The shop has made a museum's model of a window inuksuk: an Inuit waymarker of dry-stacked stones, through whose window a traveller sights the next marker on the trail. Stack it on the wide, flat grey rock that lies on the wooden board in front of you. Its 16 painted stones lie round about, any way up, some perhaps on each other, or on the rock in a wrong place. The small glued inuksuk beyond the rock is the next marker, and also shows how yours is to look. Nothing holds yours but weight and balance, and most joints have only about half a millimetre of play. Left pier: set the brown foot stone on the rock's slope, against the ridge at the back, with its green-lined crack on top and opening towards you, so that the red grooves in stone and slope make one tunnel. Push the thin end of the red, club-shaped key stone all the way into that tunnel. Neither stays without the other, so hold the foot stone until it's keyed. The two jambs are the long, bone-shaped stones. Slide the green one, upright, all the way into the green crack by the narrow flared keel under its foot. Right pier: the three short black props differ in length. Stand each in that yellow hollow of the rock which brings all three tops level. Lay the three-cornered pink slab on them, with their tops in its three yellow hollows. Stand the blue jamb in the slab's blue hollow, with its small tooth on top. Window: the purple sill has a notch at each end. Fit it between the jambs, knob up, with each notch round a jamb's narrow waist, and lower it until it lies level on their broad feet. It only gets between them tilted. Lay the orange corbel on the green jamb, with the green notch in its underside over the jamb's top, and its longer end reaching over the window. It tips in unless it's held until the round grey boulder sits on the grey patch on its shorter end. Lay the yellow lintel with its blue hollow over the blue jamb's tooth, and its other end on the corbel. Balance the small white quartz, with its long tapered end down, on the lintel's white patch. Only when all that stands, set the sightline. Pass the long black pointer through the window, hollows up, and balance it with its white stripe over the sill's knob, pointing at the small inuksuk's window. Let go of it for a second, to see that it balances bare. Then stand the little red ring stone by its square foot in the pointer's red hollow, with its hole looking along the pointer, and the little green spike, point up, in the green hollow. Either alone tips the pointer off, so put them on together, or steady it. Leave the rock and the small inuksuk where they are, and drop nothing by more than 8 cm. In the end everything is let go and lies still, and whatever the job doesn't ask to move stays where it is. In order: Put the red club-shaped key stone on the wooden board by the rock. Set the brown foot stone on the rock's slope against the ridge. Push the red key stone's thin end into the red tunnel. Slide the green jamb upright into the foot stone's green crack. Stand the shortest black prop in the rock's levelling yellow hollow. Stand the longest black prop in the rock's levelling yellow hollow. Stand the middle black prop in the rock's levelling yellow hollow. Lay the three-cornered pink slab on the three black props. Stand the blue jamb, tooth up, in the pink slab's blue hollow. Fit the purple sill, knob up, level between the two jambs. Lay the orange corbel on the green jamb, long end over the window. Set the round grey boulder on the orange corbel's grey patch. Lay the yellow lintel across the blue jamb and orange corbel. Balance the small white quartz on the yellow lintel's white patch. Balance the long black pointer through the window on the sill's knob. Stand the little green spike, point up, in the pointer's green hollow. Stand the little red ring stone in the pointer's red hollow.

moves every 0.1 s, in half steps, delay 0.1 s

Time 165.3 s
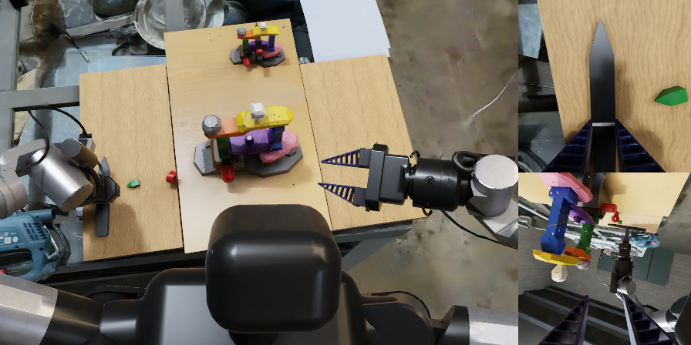C571 R529711325410537523485524404040e621668253 L412766327498598517600501507027e389653274

L500500498498500500492
L500500498498500500492
hold
hold
hold
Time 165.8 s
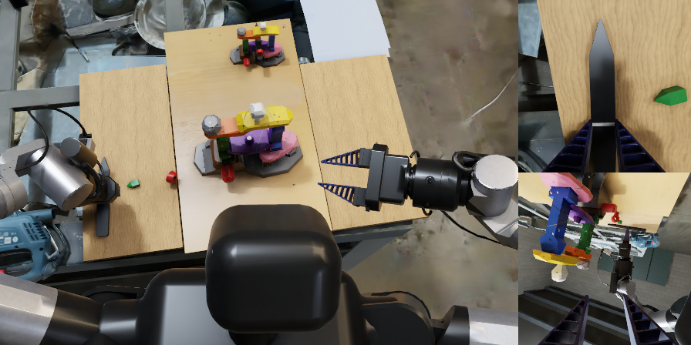C571 R529711325410537523485524404040e621668255 L413766327498599517600501507027e387654272

R492504499497494494500 L498488498
R484508498492486487500 L500474498
R472512496490478483500 L519460491501492492490
R462518497489472478500 L537452477502482484490
R436528493486466488500 L566448461500470470490
R416536493482464498500 L591444454498460459490
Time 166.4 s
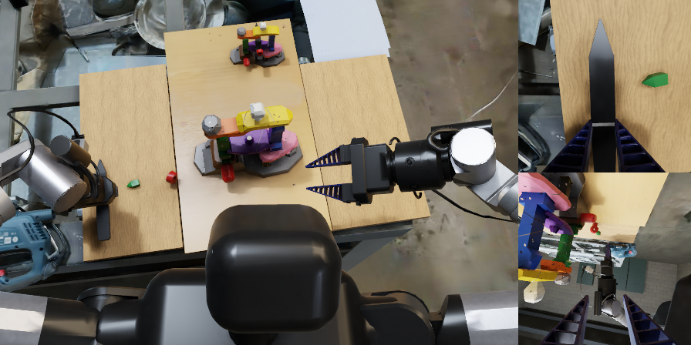C571 R521715323413550502506515401040e618666268 L417758322504599515598494518027e382662264

R416542493480480511500 L601442457494452453490e477622450
R424536496485500524500e492572561 L603446458490452452490e493580463
R442530496489510523500e511582522 L604454466484450451490
R452518493493514521500 L603460474481452451490
R466512495494510511500 L603466488474454452490
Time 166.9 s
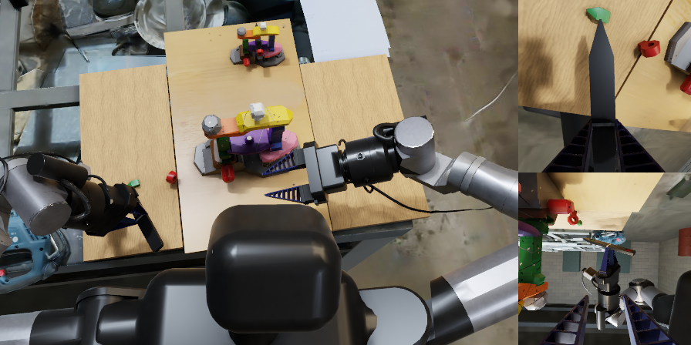C571 R502724322408537490513505401040e613675288 L444744311539591514569461562027e375689253

R473510494495504505500 L604470494470454452490
R484504498 L602476506466458453490
R496502497 L603482514464462453490e500476526
Re507520493 L597488527460464454490e501466549
Re507524491 L596494533456466456490
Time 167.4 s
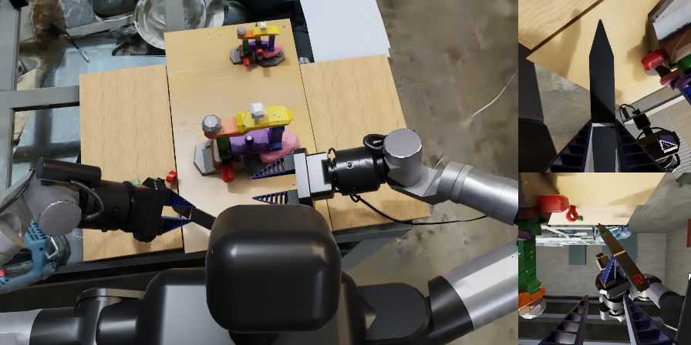C571 R497726321406533492509503400040e614681289 L471737312571569511518466592027e375691256

L578500537462474467490
L564500533470482472490
L545498528479488479490
L531500522486492486490
Re505518495 L516500514495496493490
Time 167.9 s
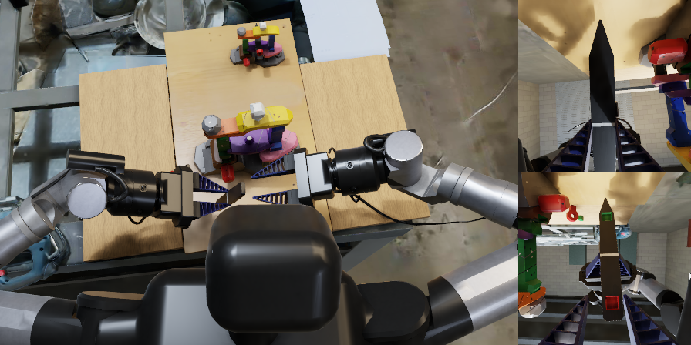C571 R497725321406533492509503400040e614683288 L488737320585551509494494600027e378699268

Re505518495 L505498505
L502496502
L502498502
hold
L502496502
L502496502
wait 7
R482504498500500498500
R466510497501500496500
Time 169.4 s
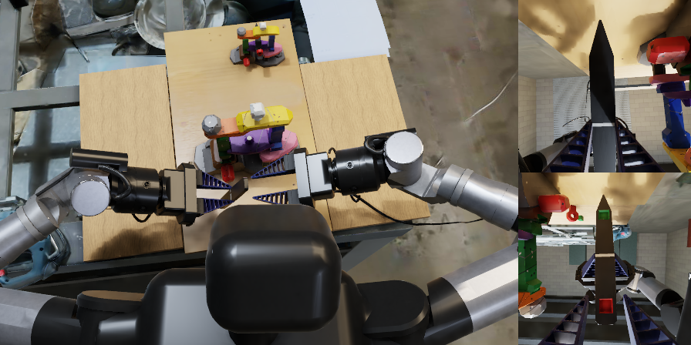C571 R497726322406533493509503400040e615686288 L489737321586550509492495600027e378701269

R459512492
R462512495
R473508494e492526513
R482506496e495524505
R492500499500500502492
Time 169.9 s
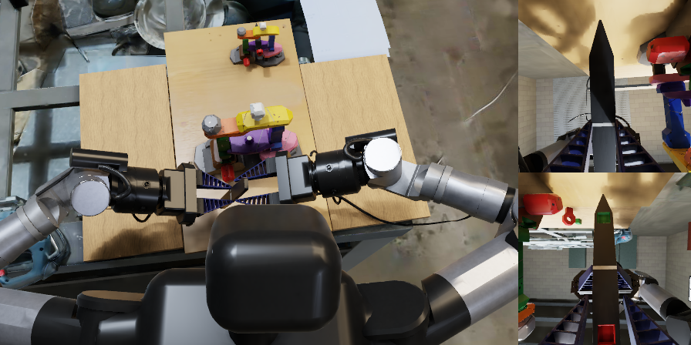C571 R489729321407535492509503400040e611690293 L489737321586550509492495600027e378701269

R498500500500500500492
R500500500500500500484
R500500500500500500484
R500500500500500500484
R500500500500500500492
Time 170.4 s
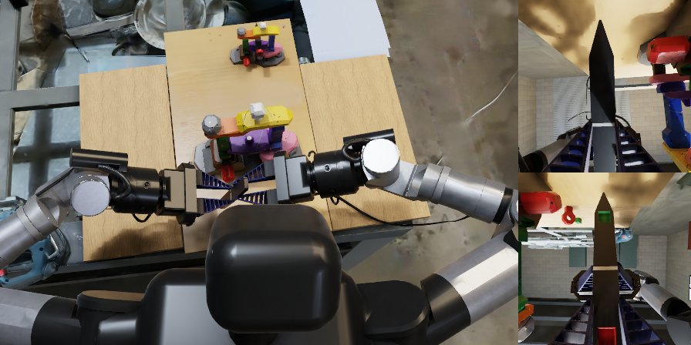C571 R488729321406535492509503400027e611691294 L489737321586550509492495600027e378701269

R500500500500500500492
R500500500500500500492
hold
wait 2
L500500500500500500515
L500500500500500500515
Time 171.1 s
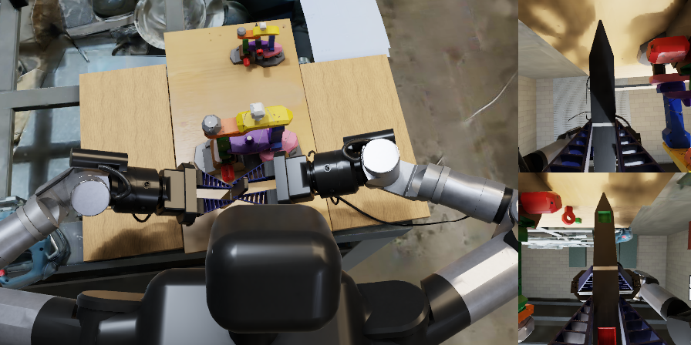C571 R488729321406535492509503400027e611691294 L489737321586550509492495600030e378702269

L500502500500500500511
hold
hold
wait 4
L486492498
L474486496
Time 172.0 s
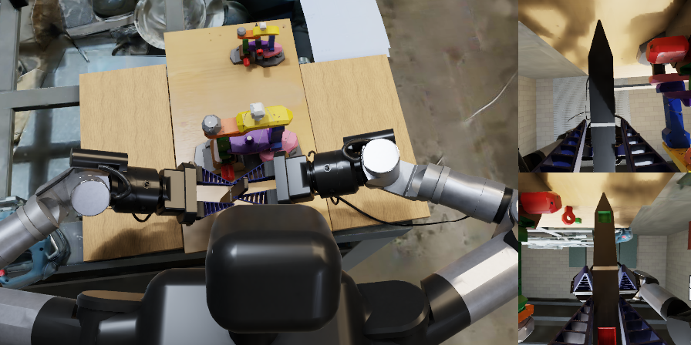C571 R488729321406535492509503400027e611691293 L489736321587549509493495600041e378701268

R508494487510492499490 L455492502517510508492
R513486476522482501490 L445498505534520517492
R525478465538466499490 L442504510545530522494
R536478460549456497490 L442512512555538526500
R541474467557452496490 L445512517557540526500
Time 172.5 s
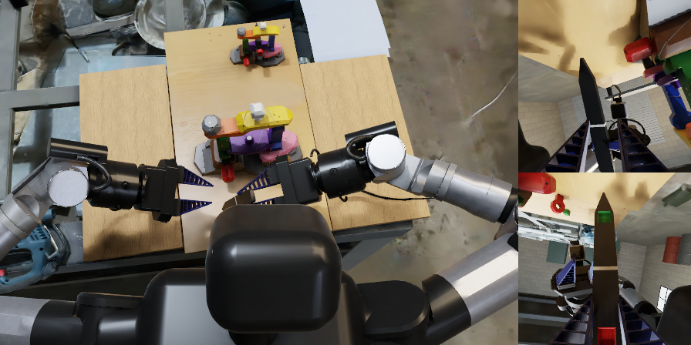C571 R493725313410539480532528410027e612688293 L475737322580559509518462591033e377698265

R543476470561450496490 L447514515555542526500
R544478476564450493490e495482505 L447512515553546525500
R543482480564450491490 L447512515551546525500
R542484490566452489490 L449512515549548525500
R543490496566454487490 L450512513547550525500
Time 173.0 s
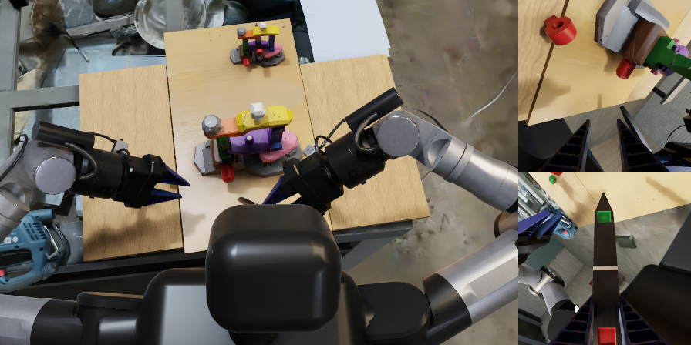C571 R504721306425559469566561456027e611682294 L462741325569572509559437551032e377698267

R544492502567454483490 L447510515547552525500
R543496508567454481490 L447512515545554526500
R544500518567458479490 L449512515541556526500
R545506526568462475490 L450512513539558526500
R545510537568464473490e499478494 L448514513537558525500
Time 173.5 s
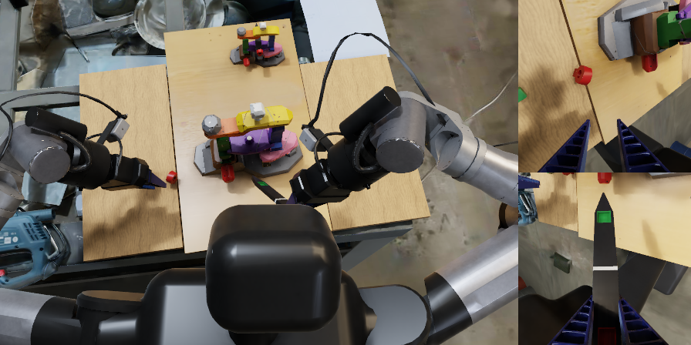C571 R517722309448585488581553526027e609673294 L448745328555583510583447485032e378697269

R547512543571466471490e501484490 L448514513535560527500
R539514542560474474490 L450512513531560526500
R533514539552478477490 L450512511529562526500
R524512532537486483490 L450514511527562524500
R515510524524492487490 L450514511525562526500
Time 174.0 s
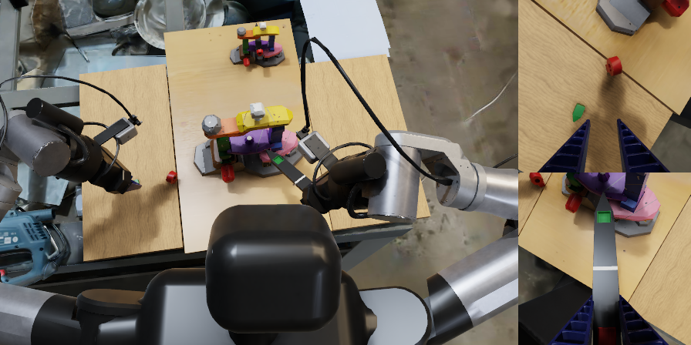C571 R527725320467591527577509563027e610669291 L434749332539592510565480427032e378696272

R508508513511496493490 L458514510519550521500
R502504500 L469514508514538516500
L481520503507524511500
L494526501503512506500
L502516500e500496500
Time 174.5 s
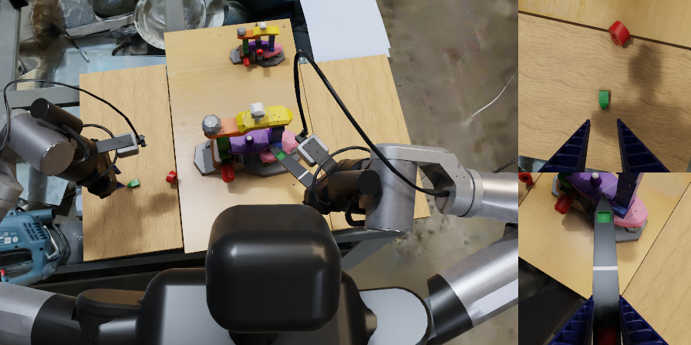C571 R529726322470590533575500566027e610669291 L426754335528595511534500406032e379696272

L502506498e498490498
hold
hold
hold
hold
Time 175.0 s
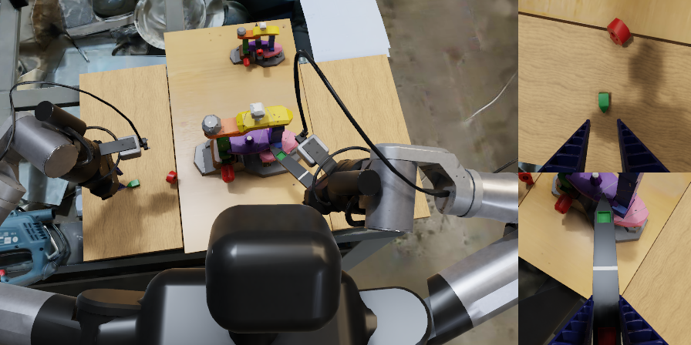C571 R529727322470590533575501566027e608669293 L426755334528595510534500406032e379697272

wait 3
R484502512500506502490 L506520501
R467504522497510504490 L512540504
R452510528495516505490 L516548500
R443512535495522507490 L514544498
R439514536495530509490 L512532498
R440514538495538509490 L508522497
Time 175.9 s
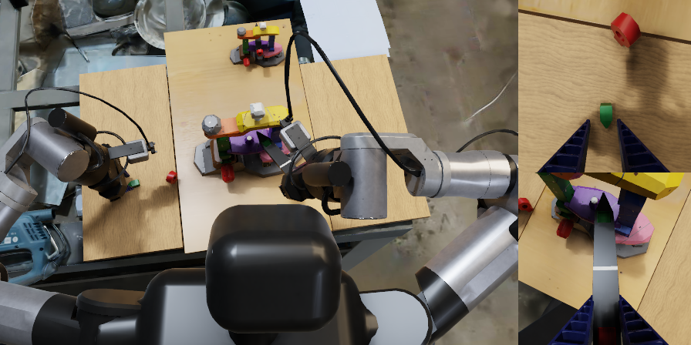C571 R518728329471589535584507553027e600672304 L428764336528595511533501406032e379701273

R442516537501542508490 L504510499
R444518537507544509490 L502504498
R451520532511540506490 L502502498
R457522530514538500490 L502502498
R464520529515532494490 L502502498
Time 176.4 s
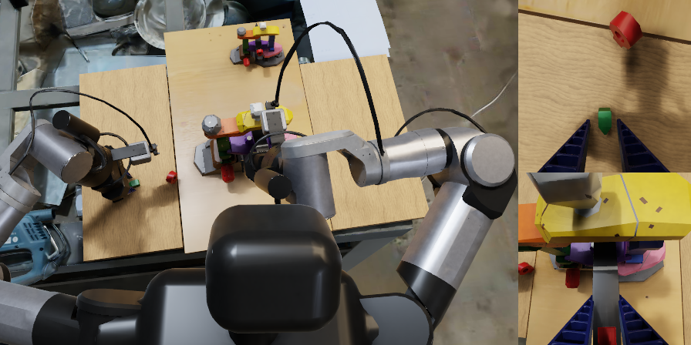C571 R502733340482584552598513513027e578674317 L429765335528595511533501406032e380702273

R472518528514526488490 L502502498
R480514526514522486490 L502502498
R483512522514520486490e421464501
R488510516510514487490e436454493 L500502498498500500492
R494504515510510489490 L500502498498500500492
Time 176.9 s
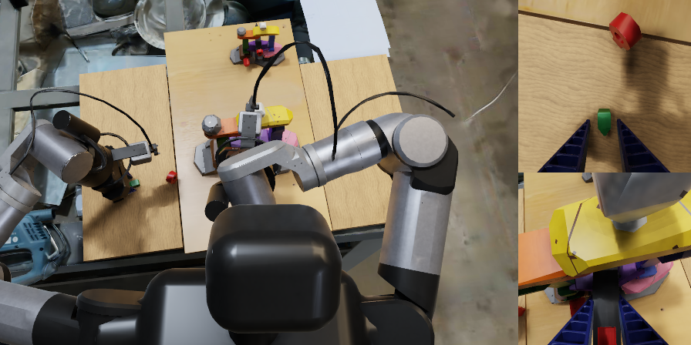C571 R496737346500578562600503496027e559671322 L429766335528595510534500406031e380702273

R499504510505506495490 L502500500500500500484
L500500500500500500484
L500500500500500500487
L502498500500500500490
L502498500500500500494
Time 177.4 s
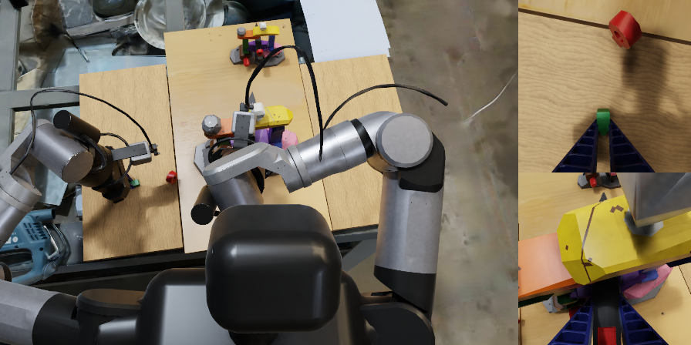C571 R496738347505576564600500493027e553669321 L429766335528596510534500406013e380702274

L502500500500500500494
L500500500500500500494
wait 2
R500500498
R500502498
R500504498
R500506498e497478494
R498508498e497476494
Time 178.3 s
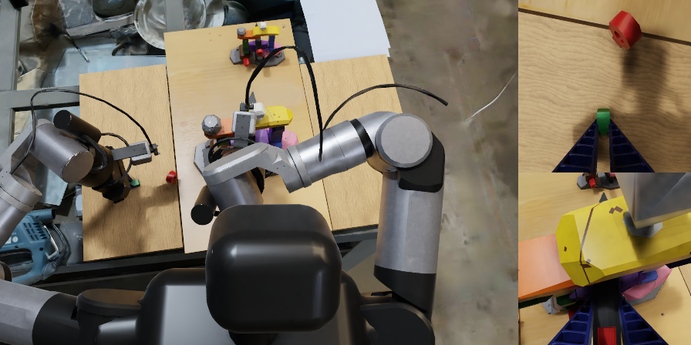C571 R496738347505577564600500493027e553668321 L429766335528596510534500406013e380702274

R502504500
R502506498
R500506498
R500504498
R500504498
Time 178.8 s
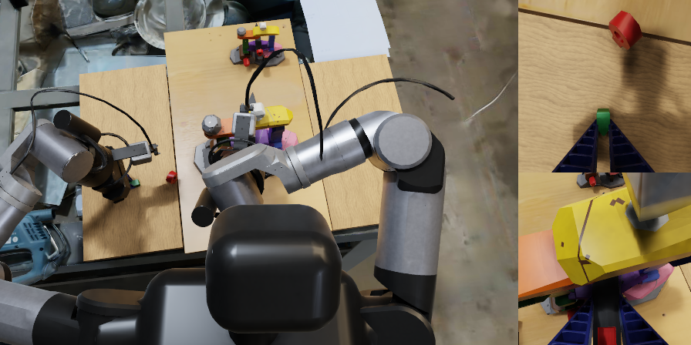C571 R496739347505576565600500493027e553666320 L429766335528596510534500406013e380702274

hold
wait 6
R500500500500500500515 L500486500
R500500500500500500515 L500474500
R500500500500500500510 L502462514497480492490
L505456523490458483490
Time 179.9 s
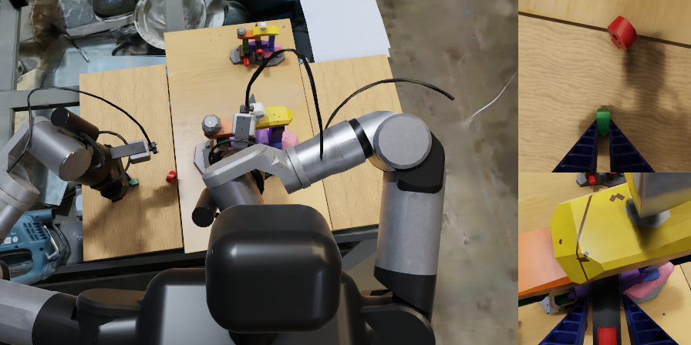C571 R496739347505576565600500493041e553665320 L430761336530595510539497408013e380701274

R500482500 L503458535485440476490
R500464500 L504466541482430471490
R491462481492480501500 L508470544476430468490
R484472457482458500500 L508472544474432468490
R449488461480442499500 L508472542472432468490
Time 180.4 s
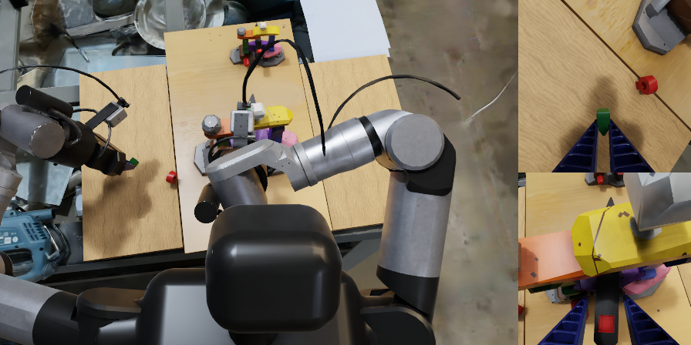C571 R495734344499579561600499504041e555664320 L431753344544588515578470445013e381701276

R413502472482434498500 L508472542468434465490
R394518479486432496500 L508470544466436465490
R383526482490432497500e455554518 L506472541464438465490
R395546486494432499500e463570519 L508474542461440462490
R405564489496430501500 L508474542459442462490
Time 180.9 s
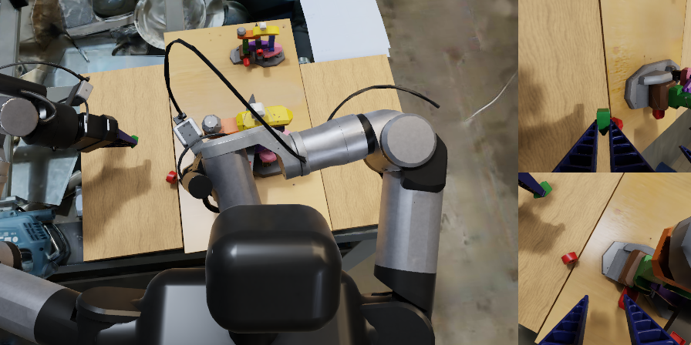C571 R470738336469587540577498564041e553670321 L434745355561577520577437510014e383703280

R436564497498450502500 L509472540457444462490
R457556504498470502500 L506472541455446461490
R473542506498484500500 L506474541453450461490
R483534508500494500500 L509474540451452459490
R491516505 L509474540447454458490
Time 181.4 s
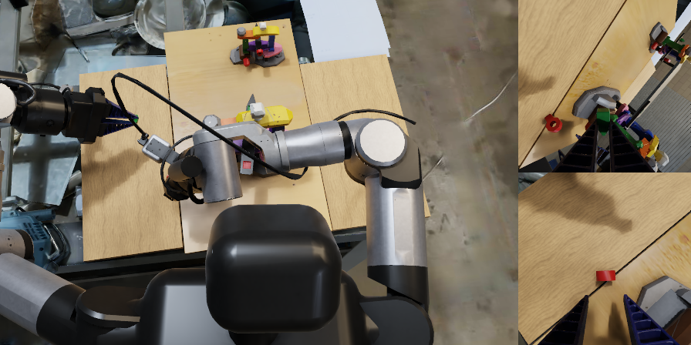C571 R456752336457587525550500587041e548682323 L436737365575562525531434569014e386704286

R500506500 L506474541447456458490
L509472540445460458490
L509474540443462458490
L507478535450470465490
L506484529460476470490
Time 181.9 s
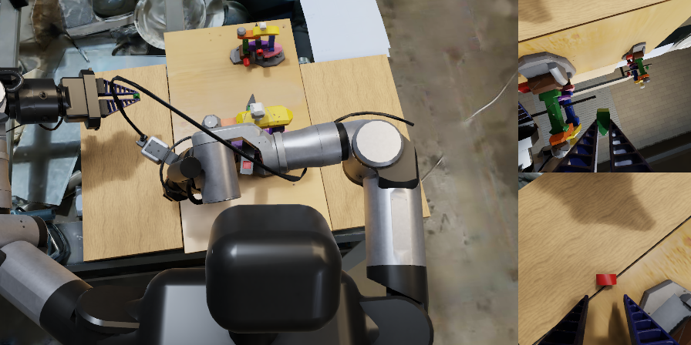C571 R455753336457587525549500587041e548683323 L437729375585544529480476595014e391705292

L505488521471484478490e514510514
L504494513480490485490
L505492509491494491490
L502498502
hold
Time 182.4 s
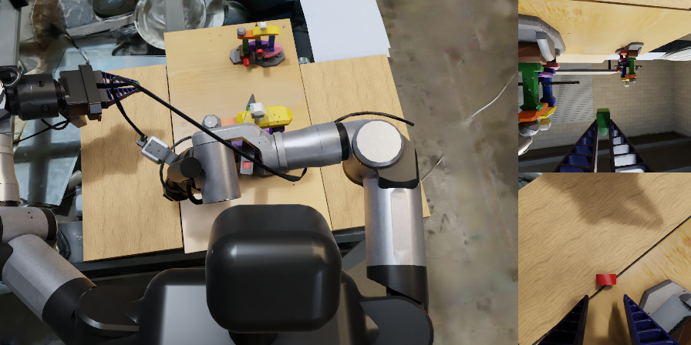C571 R455753336457587525549500587041e547684323 L438726379588537531468499595014e394706295

hold
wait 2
R491518507
R482536512
R483546510
R483542510
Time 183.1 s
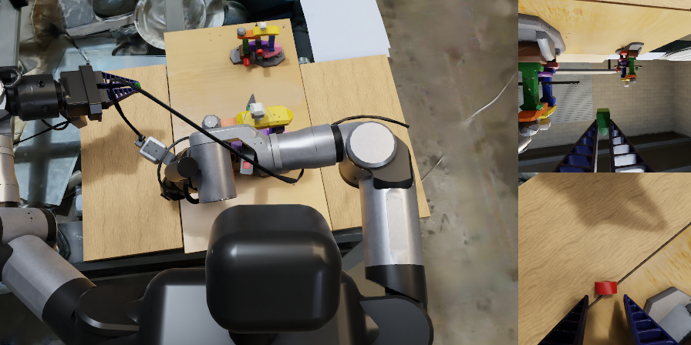C571 R453757338456586525549499587041e546686323 L438727379588537531467499595014e394706295

R487530506
R493520505
R497508504500500500492
R500504500498500500492
R500502500500500500484
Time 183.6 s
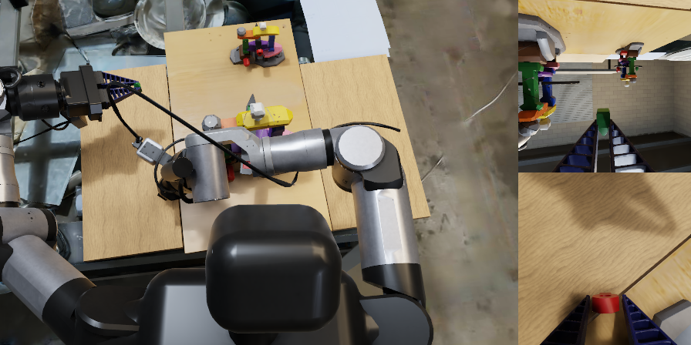C571 R451763339457587525549500587036e543689323 L438727379588537531467499595014e394706295

R498502500500500500484
R498502498500500500484
R500502498500500500484
R500502498500498500492
R500502498498498500492
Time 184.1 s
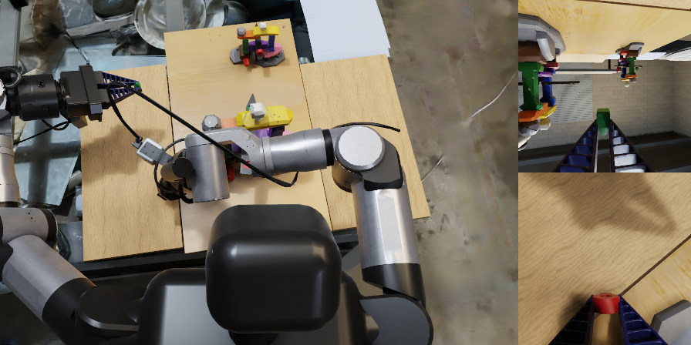C571 R451763339456586525549500587027e543689323 L438727379588537531467499595014e394706295

R500502498498500498492
hold
hold
hold
hold
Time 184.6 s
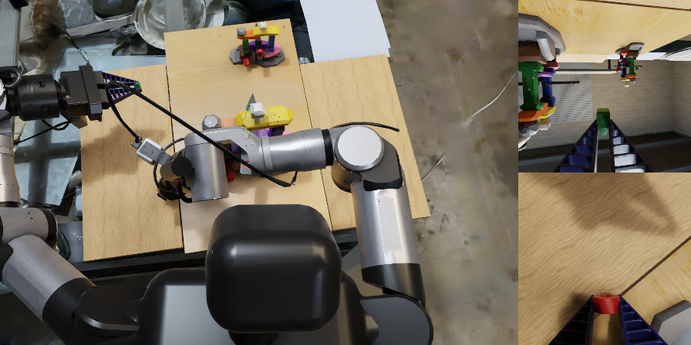C571 R451763339457587525549500587027e542689323 L438727379588537531467499595014e394707295

R500488498 L519500497500504500490
R500476498 L538500491500508500490
R512458484500510500490 L562502486500512498490
R525450465498522498490 L579504487501516496490
R546440446499538496490 L605504484501524496490
R565434436497554495490 L621500484501526496490
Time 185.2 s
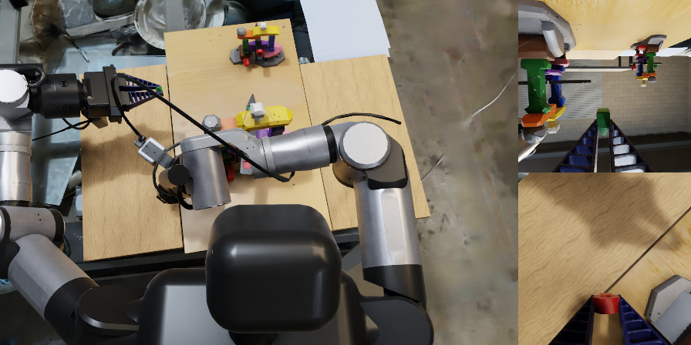C571 R456755334463588529562500579027e543683323 L453727377591535521477500597014e397710297

R577438456499562496490 L630498481501528494490
R583442483503568494490e499466494 L627502483503528494490
R585438516506570497490e507462493 L620504490503526494490
R580434533508570501490 L613504497501524494490
R579428545510560501490 L587506498501516496490
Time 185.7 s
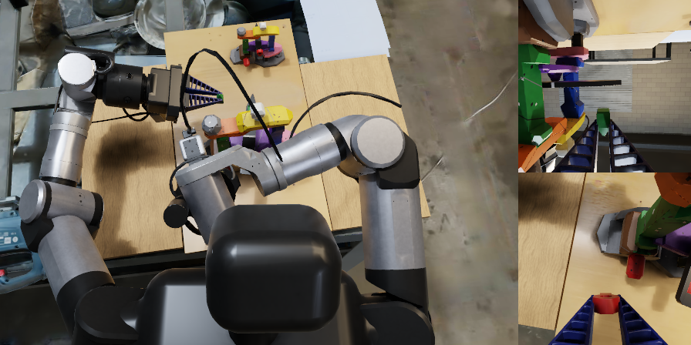C571 R480738330494589546598497519027e545670321 L489728373596529497504500600014e413713308

R569426542510548501490 L565508497500510498490
R558452536506530501490e538452487 L539514493
R549482529504514503490e546464490 L530512486
R537508521504506501490 L511510491
R523520511 L503506496
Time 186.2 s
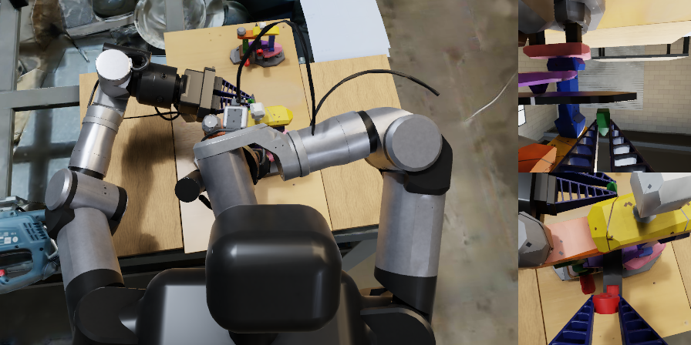C571 R493728338505586550600498494027e553662319 L499730371596527493508500600014e422713312

R509516505
R504504503
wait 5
R500502500 L500502500
R498506500 L500504500500500502490
R500506500 L500504500
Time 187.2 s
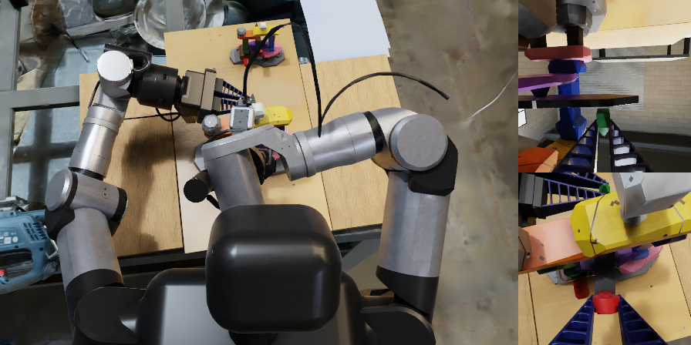C571 R495731339505586551600498494027e555662319 L499731371596528492508499600014e422714312

R500508500 L502504498501498504490
R500508500e501488496 L502504500
R500508500e501486494 L496506499
R502502500 L496506499
R502504500 L498506500
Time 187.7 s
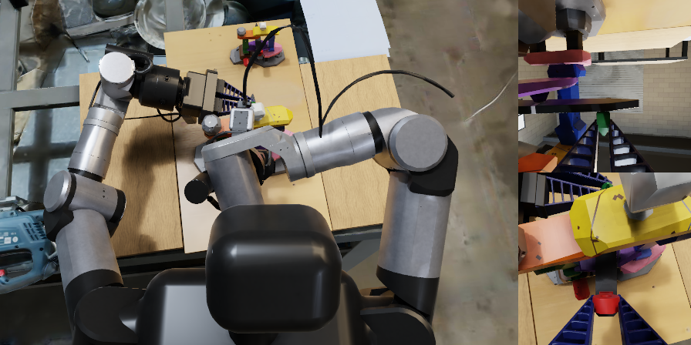C571 R495732339505586550600498494027e555662319 L500732370595530493507499600014e421714311

R500506500 L498506500
R500506500 L498506500
R500504498 L498506500
hold
hold
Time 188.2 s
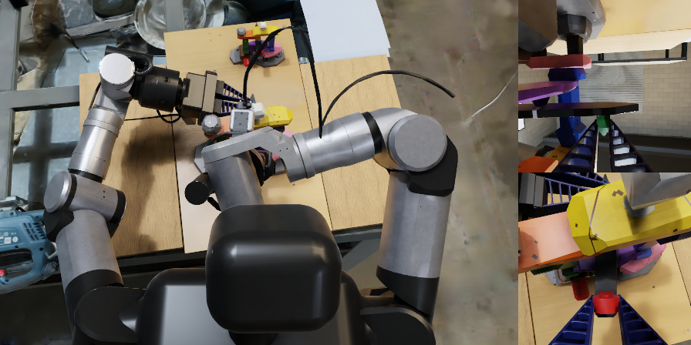C571 R495733339505586551600498494027e555662319 L500733371595530494507499600014e421715311

hold
hold
R500502500500500500514 L500500500498502500514
R500502500500500500513 L500500500498502500512
R500500500500500500508 L502498500500500500509
hold
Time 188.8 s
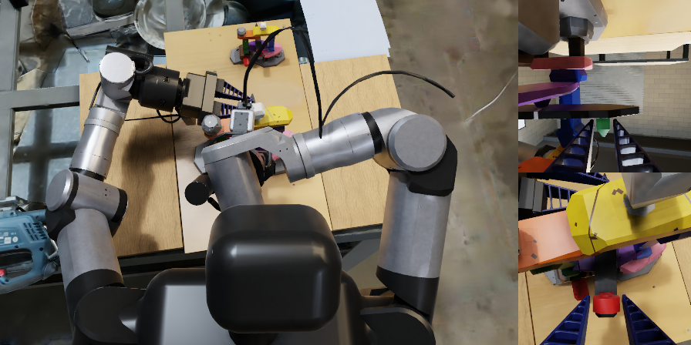C571 R495733339505586551600498494038e555662319 L500734370595530493508500600024e422714312

hold
hold
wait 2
R500484500 L479492503
R500470500 L463488503
R500460502 L441482506502494502500
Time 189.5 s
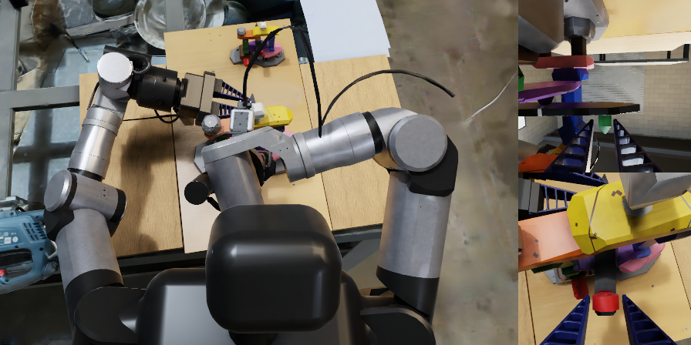C571 R495731339505586550600498494038e556661318 L496733370595530493508500600025e418714310

R500460502 L431478503501488504500
R508466503495492505500 L410480512501480506500
R518472502489484507500 L400482521501478506500
R536486503486474510500 L412484520501480506500
R544494502486466514500 L433488515499484506500
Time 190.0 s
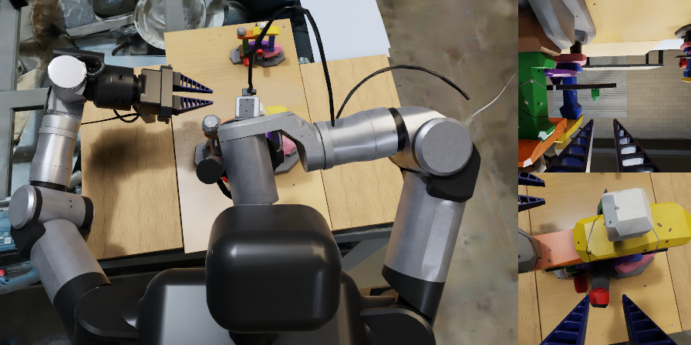C571 R499723340495589545600502508038e568660315 L473728374593535508491499600025e406712304

R560498490490462515500 L455492508499488504500
R566498479496456516500 L465492507502490502500
R574498464505450509500 L484496502
R577498454514450504500 L496496501
R564498460518458498500 L500498500
